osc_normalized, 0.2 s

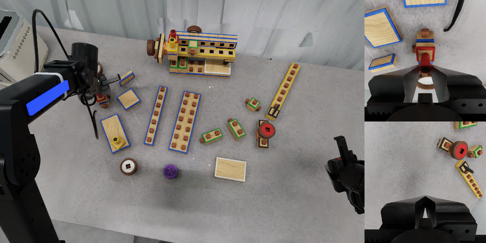R 273 -351 182, 42 0 -91, 85 35 39, 0. L 484 303 84, 33 18 -93, -45 89 1, 18. Camera 134 1 757, 37 3 -93, 8 -100 0

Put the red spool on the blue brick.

[0.000, 0.000, 0.000, 0.000, 0.000, 0.000, 1.00, -0.065, -0.012, -0.089, -0.020, 0.070, 0.002, 1.00]
